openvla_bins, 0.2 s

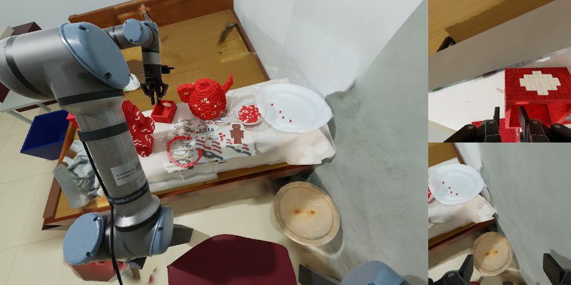R 417 52 183, 26 0 97, 95 19 -26, 87. L -283 -196 824, -3 92 39, 97 13 -22, 29. Camera 654, -14 -46 -88

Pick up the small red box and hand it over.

128 128 128 128 128 128 253 128 132 130 128 128 128 82
